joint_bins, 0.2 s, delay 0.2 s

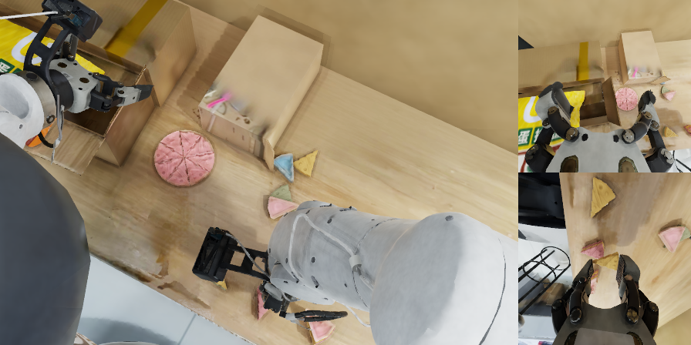R joints 33 -89 -69 -105 0 -12 11, 327 -83 62, -3 19 -98, 99 16 0, 42. L joints 88 -59 -82 -126 63 17 -56, 465 253 215, 82 -10 -56, -12 -99 0, 120. Camera 154 -152 965, 33 18 -93, 48 -88 0

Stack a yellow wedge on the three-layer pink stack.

128 128 128 125 131 131 130 75 128 128 128 128 128 128 128 255
